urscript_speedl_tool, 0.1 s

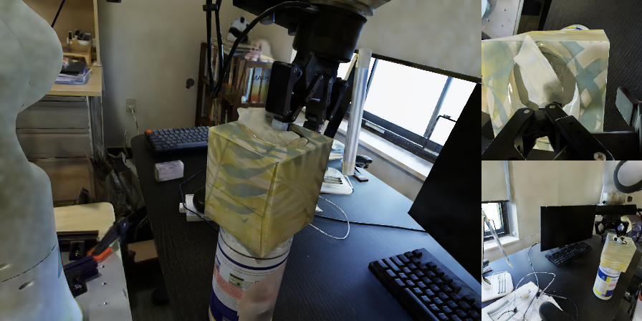R 90 149 389, -12 98 -13, 71 18 68, 60. Camera 467, 6 43 90, 99 -13 0

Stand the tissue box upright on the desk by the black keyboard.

speedl(in_tool([0.000, -0.001, -0.003, 0.00, 0.00, 0.00]), a=5)
rq_move(81)
